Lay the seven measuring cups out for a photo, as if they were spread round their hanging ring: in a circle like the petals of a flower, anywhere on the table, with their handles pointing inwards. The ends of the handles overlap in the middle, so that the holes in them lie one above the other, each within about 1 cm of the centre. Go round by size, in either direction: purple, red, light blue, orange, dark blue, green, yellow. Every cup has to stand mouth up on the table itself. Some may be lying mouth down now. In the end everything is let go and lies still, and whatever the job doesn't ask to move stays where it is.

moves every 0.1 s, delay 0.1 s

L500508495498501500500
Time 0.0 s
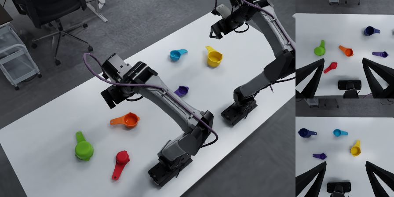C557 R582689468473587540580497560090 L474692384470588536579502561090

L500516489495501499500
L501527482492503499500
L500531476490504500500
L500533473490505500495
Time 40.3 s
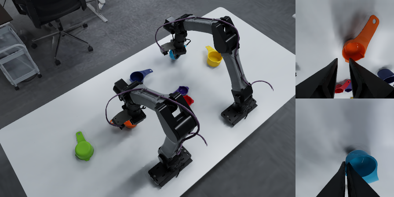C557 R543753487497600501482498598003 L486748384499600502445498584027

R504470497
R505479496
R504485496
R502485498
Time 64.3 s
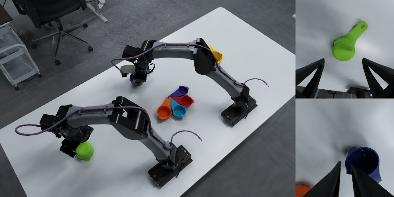C557 R488754442480598503505498600023 L431746353500600500548500588089

R498505501
R500503500
R500500500501500501495
R501499500501501500495
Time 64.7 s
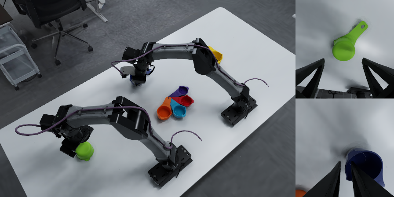C557 R487756442478597503505498600022 L431746353500600500548500588089

R502499499501500500494
R503499499500500500494
R503498500500500500494
R501495501501500500495
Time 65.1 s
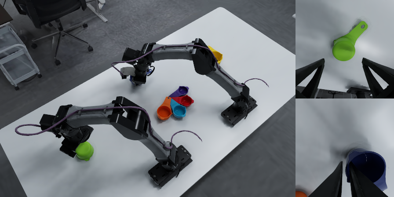C557 R487757442478598503506498600014 L431746353500600500548500588089

R499492501501500501495
R499492501501500501495
R499492501501500501495
R499492501
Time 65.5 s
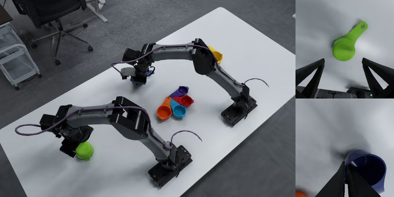C557 R487757442479598503506498600004 L431746353500600500548500588089

R499493501
R499493501
R498489501500500501507
R498484500
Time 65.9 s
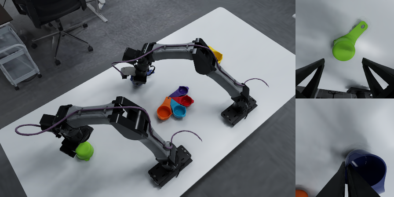C557 R487756442478598503506498600004 L431746353500600500548500588089

R499476500
R501472500
R504471499
R505473499
